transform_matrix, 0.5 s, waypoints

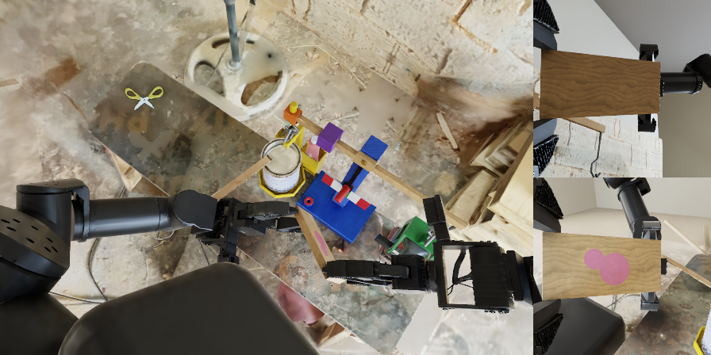R 269 -37 338, -44 75 -49, 25 -42 -87, 72. L 340 56 314, 44 -74 50, 25 -44 -86, 72. Camera 148 18 995, 29 21 -93, 58 -81 0
right matrix: 0.861 0.255 -0.440 0.269 0.508 -0.422 0.751 -0.037 0.006 -0.870 -0.493 0.338; gripper: 0.072
left matrix: -0.864 0.245 0.440 0.340 -0.504 -0.439 -0.744 0.056 0.010 -0.865 0.502 0.314; gripper: 0.072

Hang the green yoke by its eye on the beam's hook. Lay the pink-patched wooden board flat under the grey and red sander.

right gripper: 0.031
left matrix: -0.864 0.244 0.441 0.340 -0.504 -0.432 -0.748 0.056 0.008 -0.868 0.496 0.314; gripper: 0.082
